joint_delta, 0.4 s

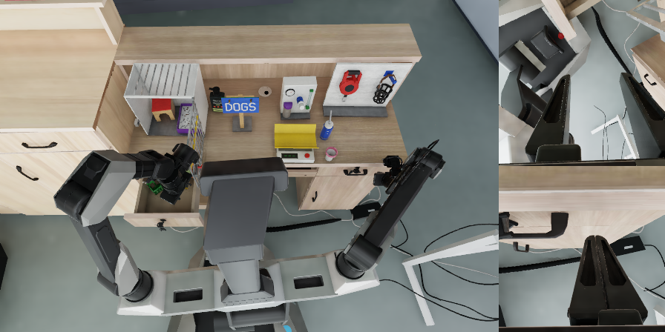R joints -45 155 -50 -61 32 -27, 336 -585 -41, 71 -7 -70, -9 -100 0, 0. L joints -36 106 -56 30 12 -91, 248 181 170, 14 4 -99, 83 -55 10, 40. Camera -109 -16 997, 46 -3 -89, -10 -100 -2

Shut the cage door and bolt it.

L385628345591685413499
